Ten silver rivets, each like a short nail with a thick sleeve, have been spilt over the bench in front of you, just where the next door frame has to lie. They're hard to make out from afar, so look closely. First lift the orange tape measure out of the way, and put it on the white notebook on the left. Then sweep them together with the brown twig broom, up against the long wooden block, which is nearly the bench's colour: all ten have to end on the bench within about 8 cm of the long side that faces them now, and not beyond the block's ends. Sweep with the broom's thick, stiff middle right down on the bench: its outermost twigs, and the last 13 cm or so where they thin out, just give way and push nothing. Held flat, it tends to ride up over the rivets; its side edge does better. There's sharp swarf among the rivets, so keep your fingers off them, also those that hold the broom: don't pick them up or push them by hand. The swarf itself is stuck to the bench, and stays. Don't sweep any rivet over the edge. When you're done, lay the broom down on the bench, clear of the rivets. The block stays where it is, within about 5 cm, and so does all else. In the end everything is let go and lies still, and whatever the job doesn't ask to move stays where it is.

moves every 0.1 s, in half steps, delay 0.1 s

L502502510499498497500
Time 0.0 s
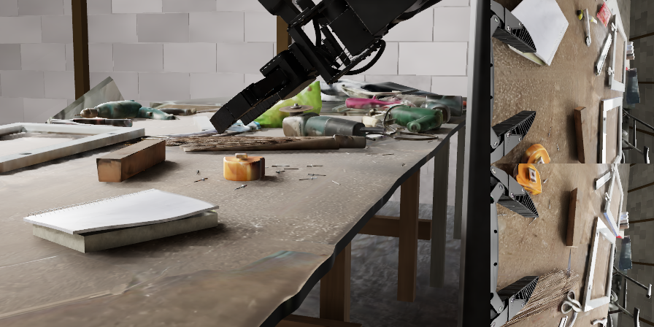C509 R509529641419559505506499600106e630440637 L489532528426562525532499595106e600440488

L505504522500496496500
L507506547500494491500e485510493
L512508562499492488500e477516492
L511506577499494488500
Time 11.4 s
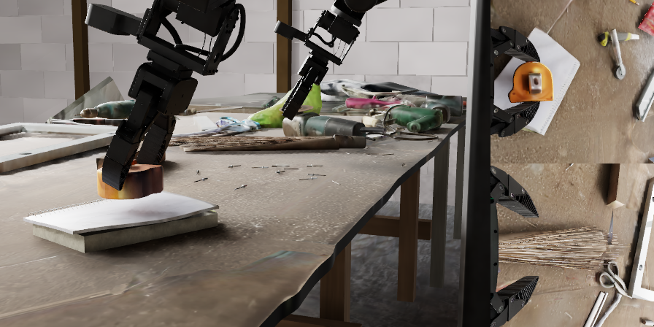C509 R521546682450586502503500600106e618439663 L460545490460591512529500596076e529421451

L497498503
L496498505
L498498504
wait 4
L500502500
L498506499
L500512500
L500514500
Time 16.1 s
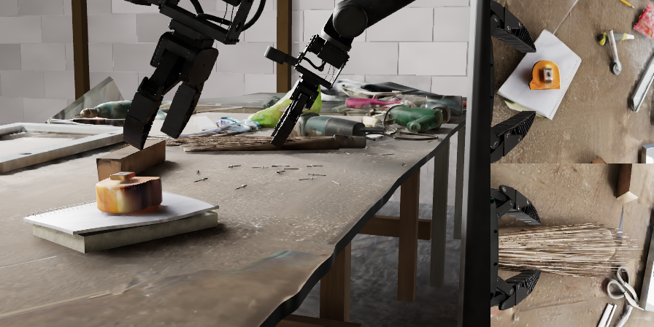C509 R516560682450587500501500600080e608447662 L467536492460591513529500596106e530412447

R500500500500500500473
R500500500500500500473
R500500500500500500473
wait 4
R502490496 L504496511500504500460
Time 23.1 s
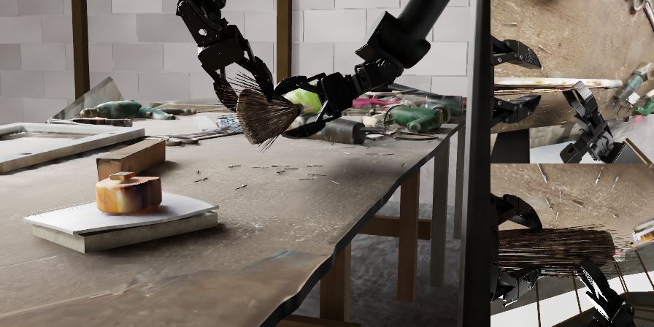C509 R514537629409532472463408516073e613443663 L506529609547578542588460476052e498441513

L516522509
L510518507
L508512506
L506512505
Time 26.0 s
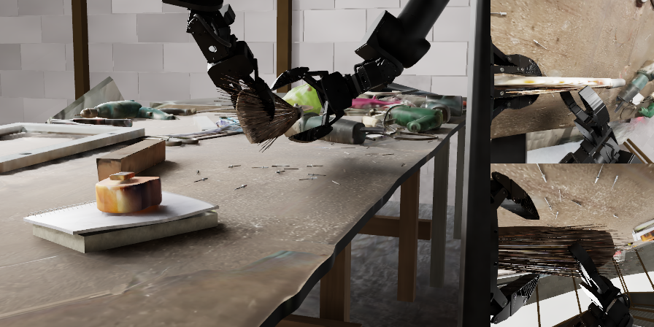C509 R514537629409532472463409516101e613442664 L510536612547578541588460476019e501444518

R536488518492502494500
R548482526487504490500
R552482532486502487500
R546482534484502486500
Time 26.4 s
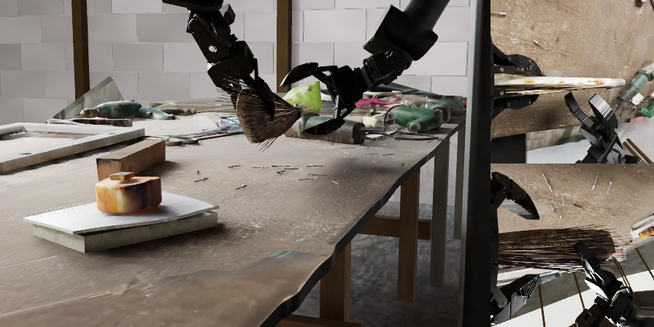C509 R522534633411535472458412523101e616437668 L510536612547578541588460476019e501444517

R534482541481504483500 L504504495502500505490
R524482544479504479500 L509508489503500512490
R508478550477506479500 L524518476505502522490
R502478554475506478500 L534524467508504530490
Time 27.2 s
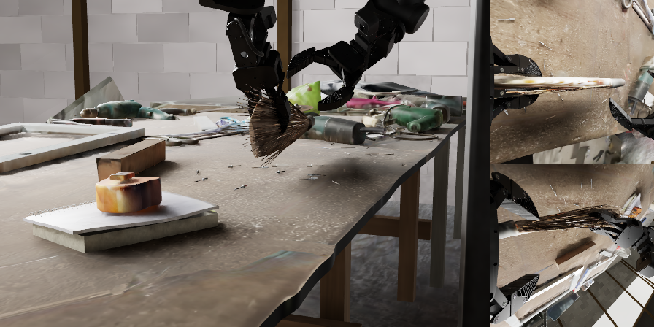C509 R527526653421549464439442554101e612421684 L516541605524584549595491469019e507447501

R502482555476506476500 L554512456513524519490
R501482557476506476500 L556510453512528518490
R501482557475506478500 L559508452512530516490
R501482557475504478500 L555506455515532515490
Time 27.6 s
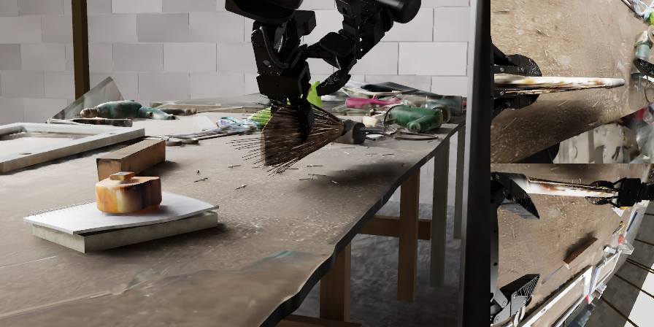C509 R527522664428555457434465566101e607415690 L526543596521582553588508453019e509446491

R501486547480504480500 L554508452512532516490
R500488539487504485500 L554508452512530516490
R502496516492502492500 L555506455513530515490
R502500505 L551506455511528514490
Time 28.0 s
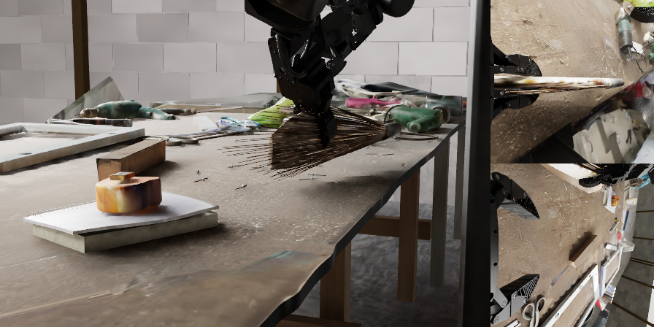C509 R527519673434557452433482572101e603412692 L536544588523579556573524436019e509443484

L533504471507520510490e511496481
L528504477506516507490e512498483
L526504481508514508490
L527508475506512507490
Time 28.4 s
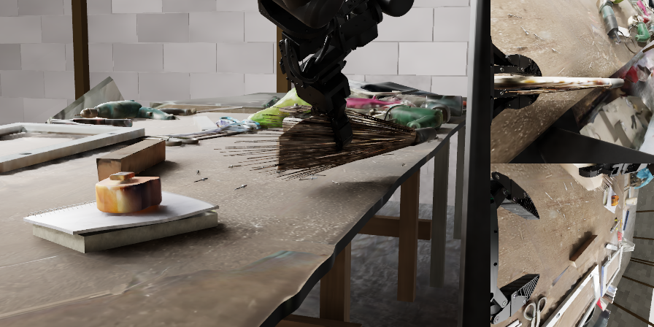C509 R527519673434558452433483572101e603412693 L542545582526578557561533428019e511441481

L523506477504510506490
L515504485503508503490
L510508493
L503512497
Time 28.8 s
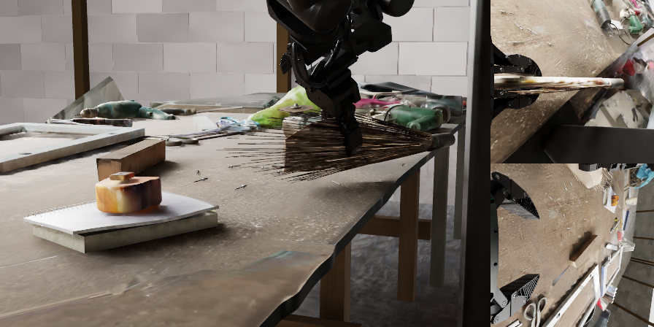C509 R527520673434558452433483572101e603412693 L546546579527577558555536425019e511441479

L503514497
L508512497
L506514496502502501490
L506512496
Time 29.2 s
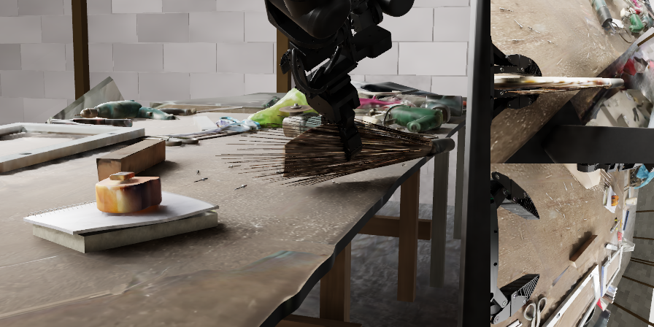C509 R527519673434558452433483572101e603412693 L545548579527577558555537425019e511442480

L506506496
L505502498
L504500500
L504500500
L504500500
L504500500
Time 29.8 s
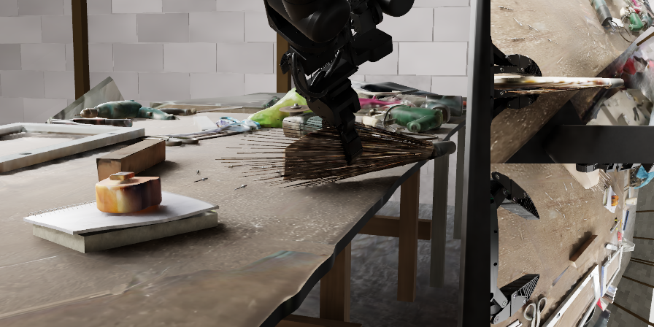C509 R527519673434558452433483572101e603412693 L546550578527577558554537425019e512442481

hold
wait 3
L500502500
L502504501501502498490
L501508503502502496490
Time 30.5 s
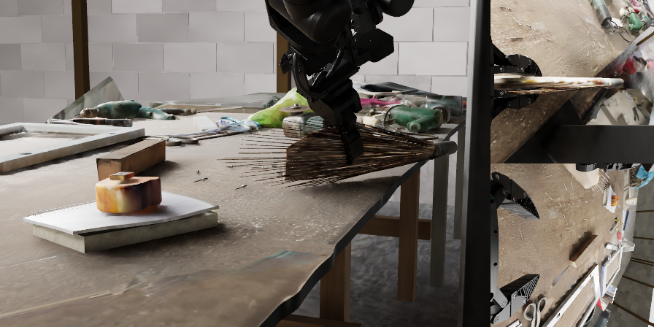C509 R527519673434558452433483572101e603412693 L546550579528576558554538425019e512442481

L497512503502502495490
L496510500
L489508504
L490504509
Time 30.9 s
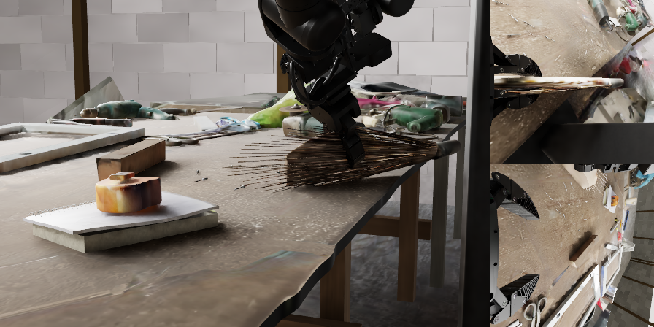C509 R527519673434558452433483572101e603412693 L547551579531575559554537424019e511443483

L490502507
L490504507
L488506508
L489504506
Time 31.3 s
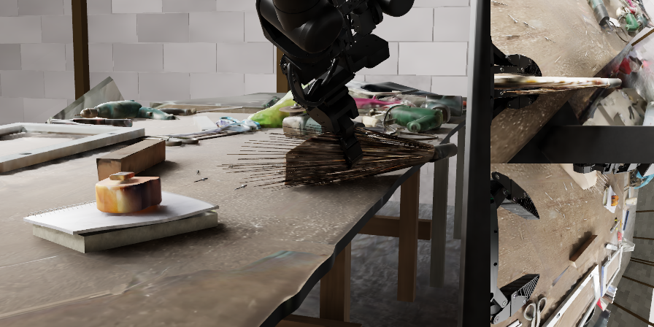C509 R527519673434558452433483572101e603412693 L546552581531575559554537425019e511444484

L487506505
L486508507
L485508504
L483508503
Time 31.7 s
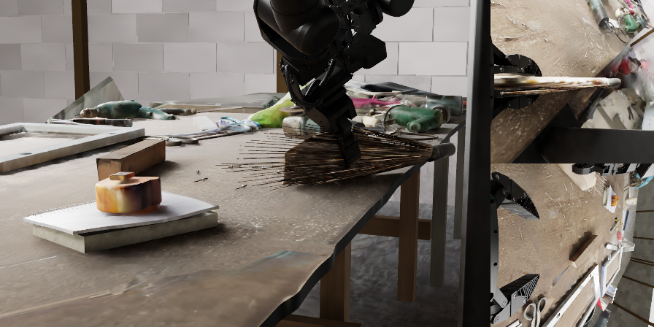C509 R527519673434558452433483572101e603412693 L546552582531574559554537425019e511444485

L500500500500500500490
L500500500
hold
hold
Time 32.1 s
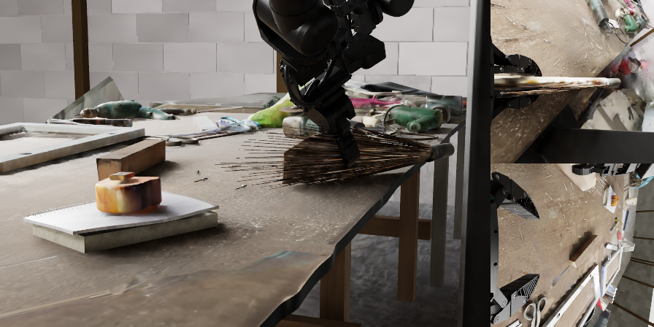C509 R527519673434558452433483572101e603412693 L546552583531574559554538425019e511444486

hold
L493500506
L485500513
L477500523
L471500526
L472500529
L474500530
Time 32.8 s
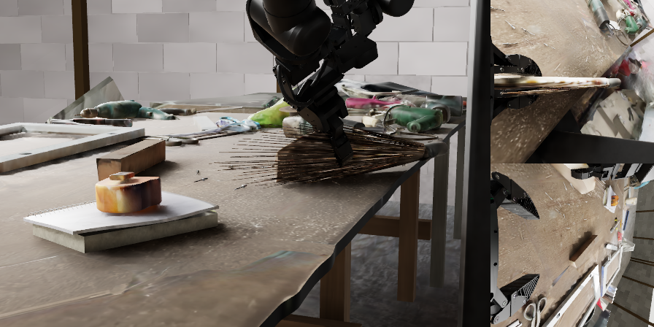C509 R527519673434558452433483572101e603412693 L543552587532574559554537425019e509445489

L474500530
L472500529
L472500529
L471500531
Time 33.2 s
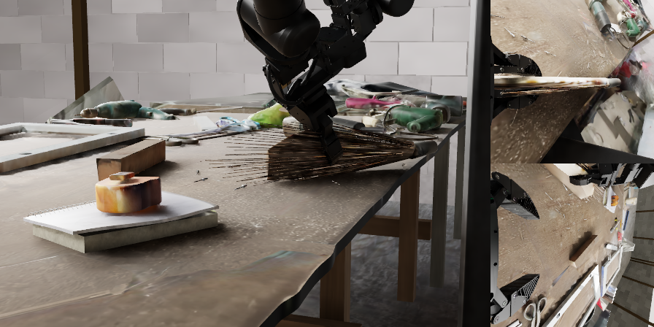C509 R527519673434558452433483572101e603412693 L539552593532574559554537424019e508446493

L472500529
L472500529
L472500529
L471500531
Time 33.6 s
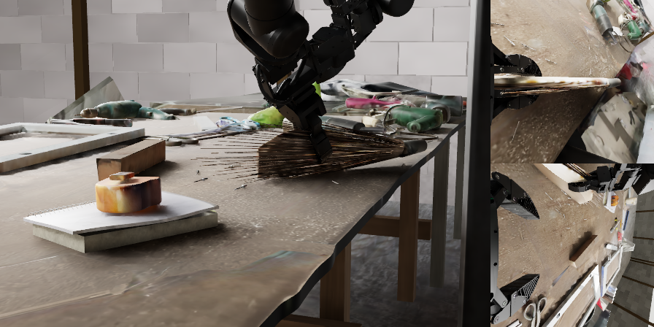C509 R527519673434558452433483572101e603412693 L535552598532574559554537424019e507447498

L472500529
L472500529
L473498527
L473496525
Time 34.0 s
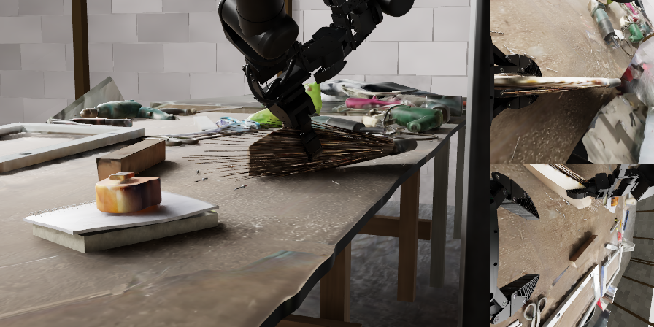C509 R527519673434558452433483572101e603412693 L531552604532574559554537424019e506447502

L490488502500488500490
L507478484500476500490
L531484485499468497490
L540490505502464496490e555528461
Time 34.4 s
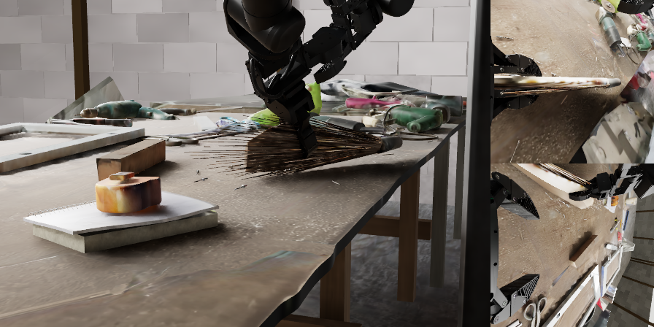C509 R527519673434558452433483572101e603412693 L529550604523575562562537431019e508448499

L543494512503462497490e566534475
L542500510501460498490
L543498512501460498490
L545496518502460496490
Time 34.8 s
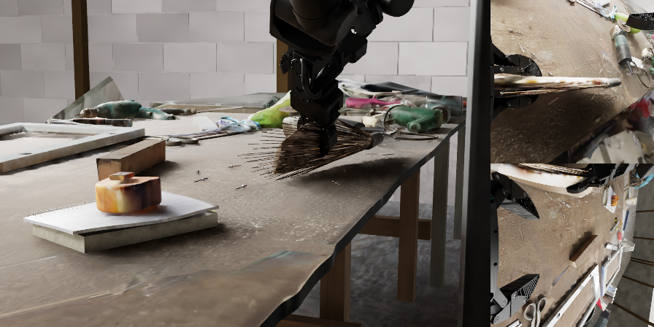C509 R527519673434558452433483572101e603412693 L535550605505575566579538451019e520453494

L546498520502462496490
L544498520501464498490
L529498513501478498490
L525500513500482496490
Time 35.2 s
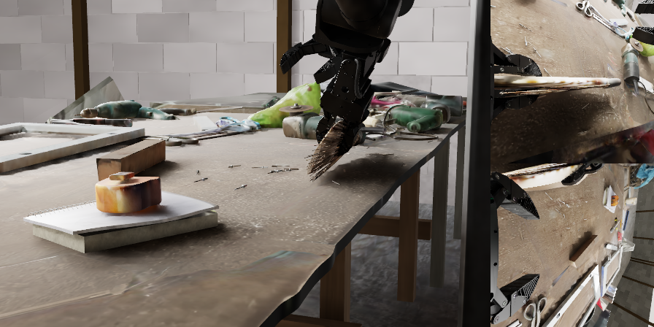C509 R527519673434558452433483572101e603412693 L543550608489574566588538473019e534459496

L512502512500478500490
L520500513501480498490
L521502507499484497490
L509502504500490500490
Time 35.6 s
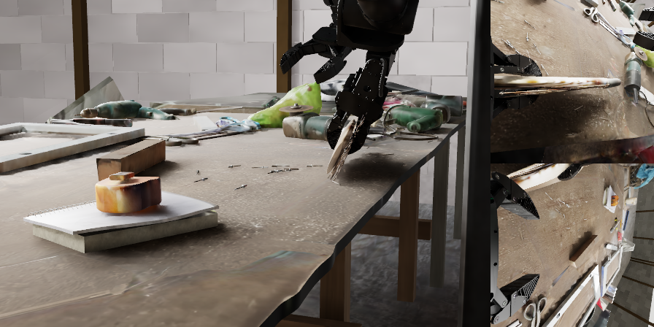C509 R527519673434558452433483572101e603412693 L547550611480574564592537485019e542462499

L508502506500492500490
L506504505500490500490
L509500509500488500490
L510502507498488499490
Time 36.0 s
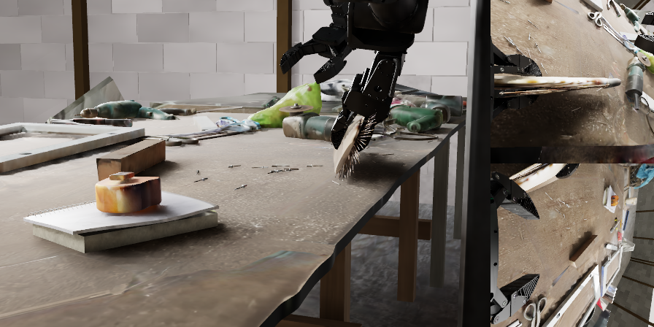C509 R527519673434558452433483572101e603412693 L549550612476574563592538492019e546463501

L506502505499492497490
hold
hold
hold
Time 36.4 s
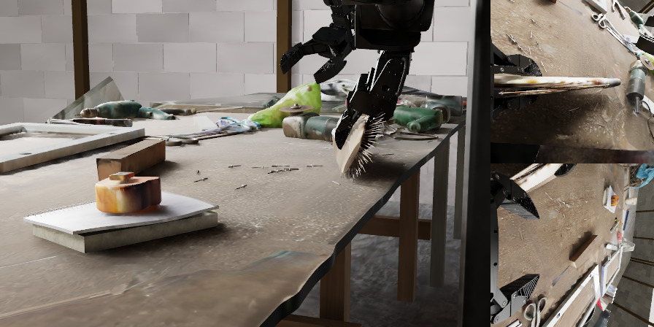C509 R527519673434558452433483572101e603412693 L550550613474575561593537495019e549463503

hold
L497502501
L496504505
L491506509502498501490
L488508512502496501490
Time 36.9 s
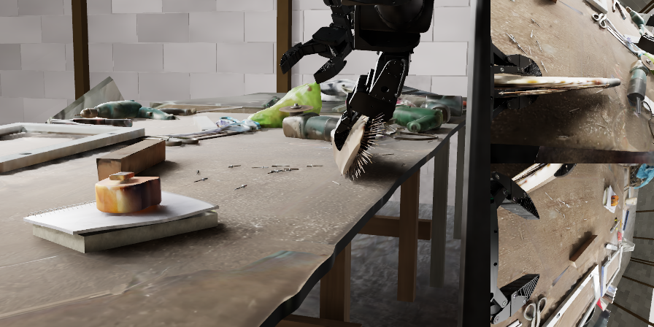C509 R527519673434558452433483572101e603412693 L549551613473574561593537496019e549463503

L482508507
L479504504
L470502504
L463502503
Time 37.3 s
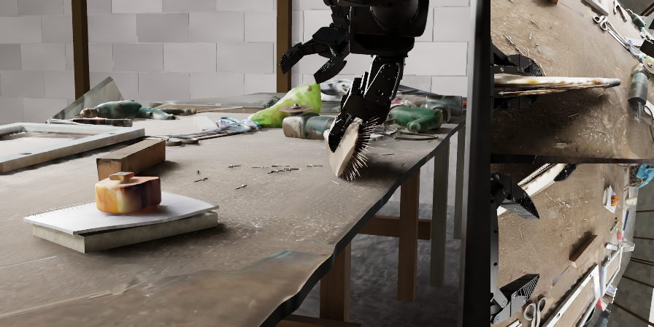C509 R527519673434558452433483572101e603412693 L546552615472574561593537497019e549463505

L461502500
L459502499
L458500501499498502490
L458498501
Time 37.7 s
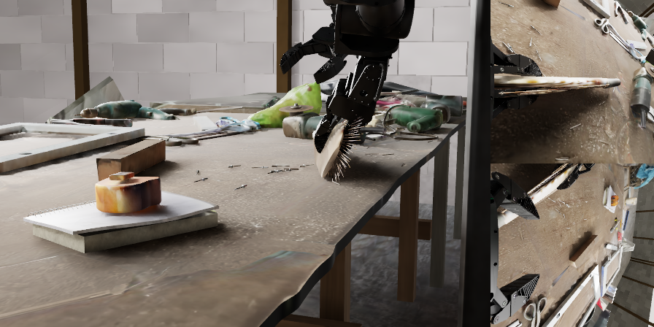C509 R527519673434558452433483572101e603412693 L539552615472574561593537498019e545463505

L461500500
L459500499
L456500500
L458500501
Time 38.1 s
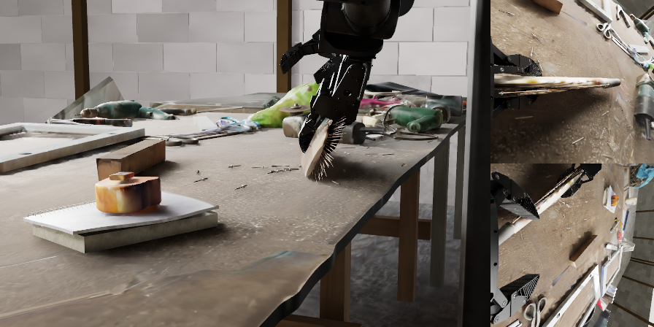C509 R527519673434558452433483572101e603412693 L531552615472574561593537498019e542463505

L456500500
L454500499
L455502497
L455502497
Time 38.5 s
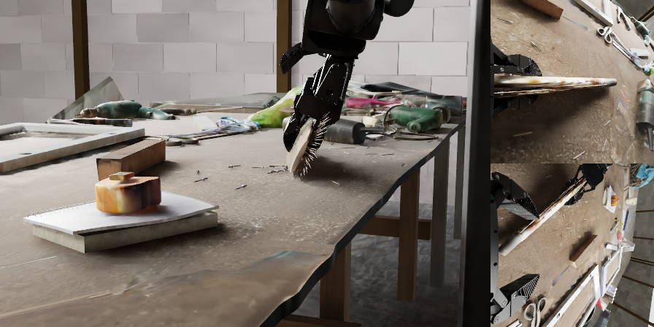C509 R527519673434558452433483572101e603412693 L524551616472574561593537498019e538462505

L455502497
L455502497
L455502497
L451502496500502500490
